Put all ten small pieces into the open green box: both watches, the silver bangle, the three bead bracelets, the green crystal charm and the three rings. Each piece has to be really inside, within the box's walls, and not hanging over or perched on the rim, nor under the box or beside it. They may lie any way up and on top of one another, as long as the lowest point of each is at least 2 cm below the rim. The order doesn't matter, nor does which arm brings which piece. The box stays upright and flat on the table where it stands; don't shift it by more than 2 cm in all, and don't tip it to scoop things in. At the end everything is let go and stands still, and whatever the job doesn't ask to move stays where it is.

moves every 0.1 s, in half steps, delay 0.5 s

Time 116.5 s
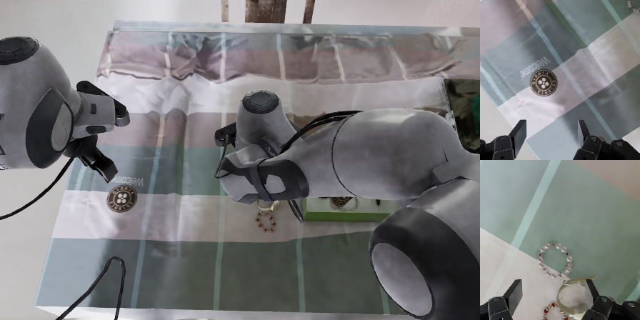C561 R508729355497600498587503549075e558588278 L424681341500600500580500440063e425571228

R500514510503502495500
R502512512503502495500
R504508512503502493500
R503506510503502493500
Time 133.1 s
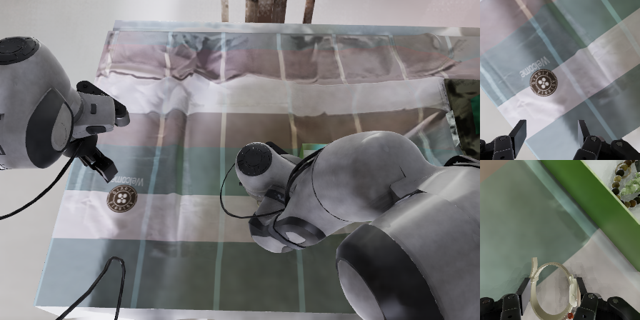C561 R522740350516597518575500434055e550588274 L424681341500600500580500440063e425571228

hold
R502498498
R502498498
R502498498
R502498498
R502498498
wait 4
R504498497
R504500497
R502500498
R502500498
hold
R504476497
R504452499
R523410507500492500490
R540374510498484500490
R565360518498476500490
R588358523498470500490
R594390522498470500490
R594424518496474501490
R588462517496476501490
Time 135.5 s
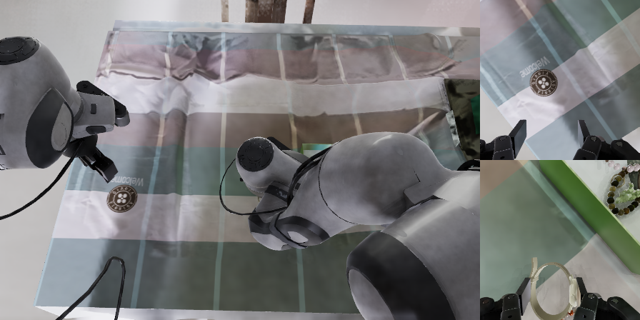C561 R523733351516597519576500435055e553585271 L424681341500600500580500440063e425571228

R584488522496476499490
R585510528498476498490
R584522534498476500490
R581532538500476502490
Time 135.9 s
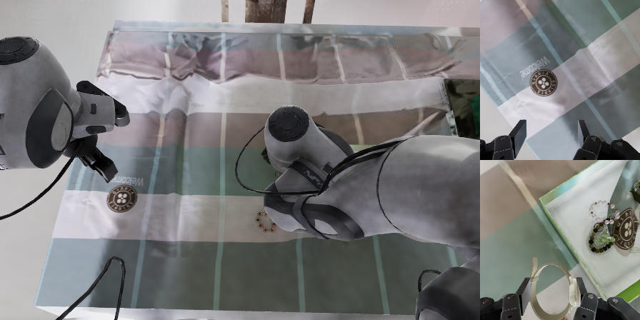C561 R535714357514597521583501444055e563577260 L424681341500600500580500440063e425571228

R579542543500478502490
R573556543500478502490
R570566546500478502490
R559576544502478502490
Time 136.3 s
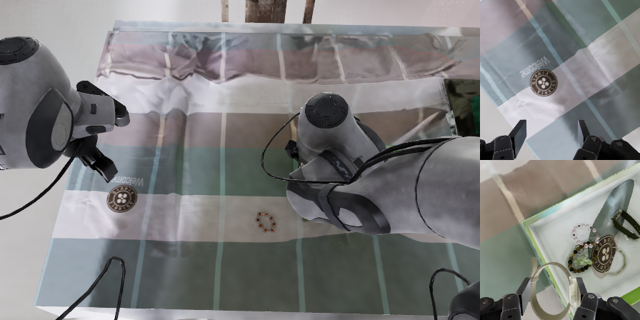C561 R549710359513597521588499453055e568575257 L424681341500600500580500440063e425571228

R549576541502480502490
R536570539502482502490
R522562535502486502490
R509554535502490502490
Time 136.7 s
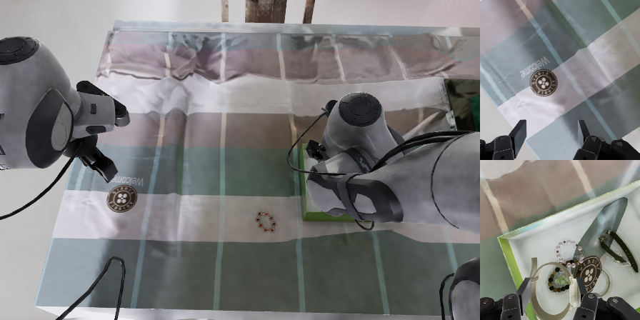C561 R561714362510597521592499461055e570577260 L424681341500600500580500440063e425571228

R501546532502492502490
R499540531502494502490
R499536531
R501532530
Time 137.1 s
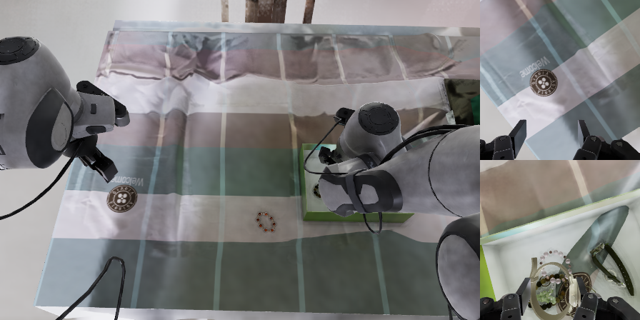C561 R569724364508597522595499468055e571580268 L424681341500600500580500440063e425571228

R503532530
R503530530
R502528528
R502524528
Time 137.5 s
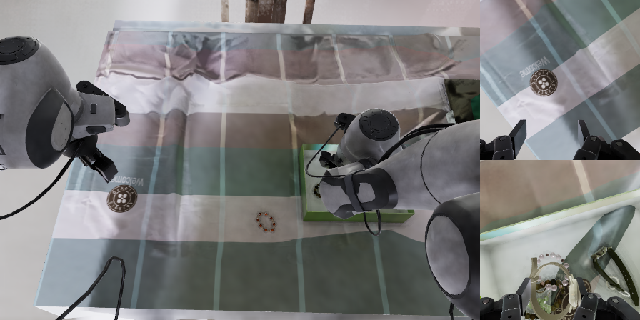C561 R570729365508597522595499470055e571582272 L424681341500600500580500440063e425571228

R502518526
R502516526
R502514526
R502512526
